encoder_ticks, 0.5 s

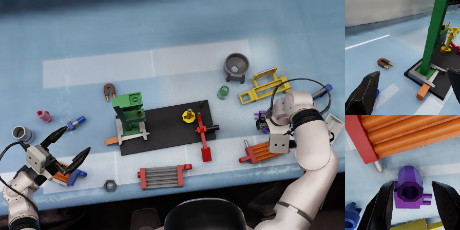R joints -83 -55 102 48 -54 -65 8, 291 -253 26, 1 1 -100, 11 99 1, 42. L joints -8 75 -31 28 -83 -27 -65, 280 262 126, 66 -73 -19, -72 -69 12, 79. Camera 86 37 952, 28 -3 -96, -10 -100 0
1104,1417,3207,2592,1434,1309,2139,42,1962,2905,1694,2369,1103,1745,1310,79

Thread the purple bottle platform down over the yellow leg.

1106,1415,3208,2591,1434,1308,2146,41,1962,2905,1694,2369,1103,1745,1310,80
